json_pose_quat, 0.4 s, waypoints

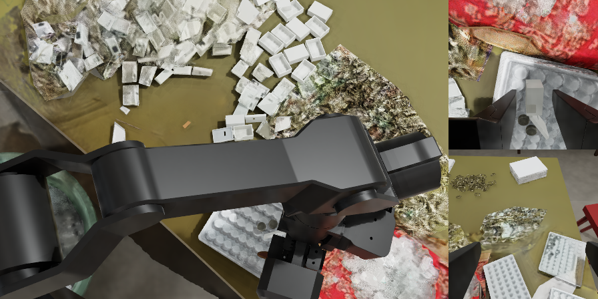R 350 -236 285, 77 -2 -63, -1 -100 3, 86. L 316 50 44, -2 2 -100, -91 -42 1, 30. Camera 139 2 731, 27 25 -93, 68 -74 0
{"right": {"position": [0.350, -0.236, 0.285], "rotation": [0.013, 0.904, 0.003, 0.428], "gripper": 0.086}, "left": {"position": [0.316, 0.050, 0.044], "rotation": [0.002, -0.843, 0.537, 0.016], "gripper": 0.030}}

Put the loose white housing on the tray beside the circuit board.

{"left": {"position": [0.317, 0.049, 0.077], "rotation": [0.002, -0.843, 0.538, 0.015], "gripper": 0.029}}
